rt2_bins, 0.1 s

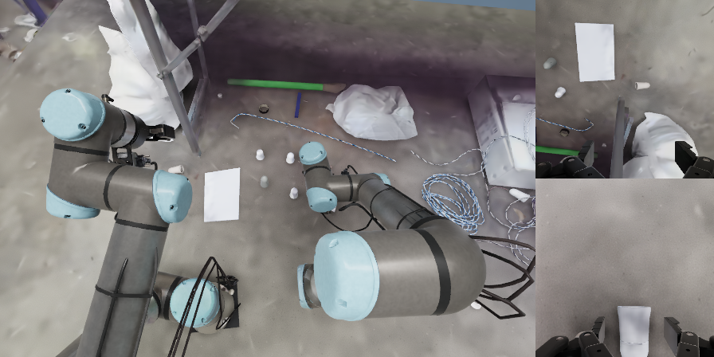R 300 -211 37, -14 -30 -94, -91 42 0, 67. L 374 304 428, 50 1 -87, 1 100 1, 88. Camera -86 40 1007, 47 -3 -88, -11 -99 -2

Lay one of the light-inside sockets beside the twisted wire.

0 128 128 127 128 128 128 62 128 128 128 128 128 128 0
